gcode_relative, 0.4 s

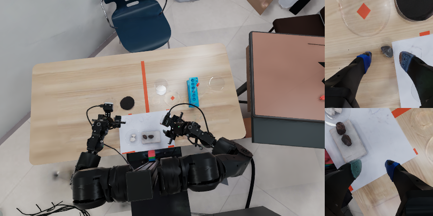R 192 -93 77, 26 51 -82, 85 -52 -5, 41. L 282 182 39, 37 -7 -93, -21 -98 -1, 46. Camera 68 -54 1015, 23 -4 -97, -14 -99 0

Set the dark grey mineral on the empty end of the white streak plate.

T1 G91 G1 X18.5 Y-49.2 Z11.3 A9.6 B-4.7 C-11.7 S41.8
T2 G91 G1 X-0.7 Y1.0 Z-0.4 A0.7 B2.9 C13.3 S45.6
